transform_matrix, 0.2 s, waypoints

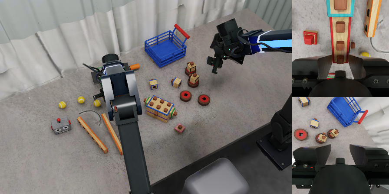R 406 -269 219, 63 -8 -77, 54 -66 51, 45. L 501 114 74, 25 -3 -97, 10 99 -1, 31. Camera -169 354 1037, 51 -29 -81, -51 -86 -1
right matrix: 0.552 0.544 0.632 0.406 0.743 -0.665 -0.077 -0.269 0.378 0.512 -0.771 0.219; gripper: 0.045
left matrix: -0.964 0.102 0.246 0.501 0.097 0.995 -0.032 0.114 -0.248 -0.007 -0.969 0.074; gripper: 0.031

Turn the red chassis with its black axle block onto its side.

right matrix: 0.552 0.542 0.633 0.406 0.744 -0.664 -0.080 -0.270 0.377 0.515 -0.770 0.219; gripper: 0.046
left matrix: -0.962 0.104 0.253 0.504 0.100 0.995 -0.028 0.117 -0.255 -0.001 -0.967 0.068; gripper: 0.000
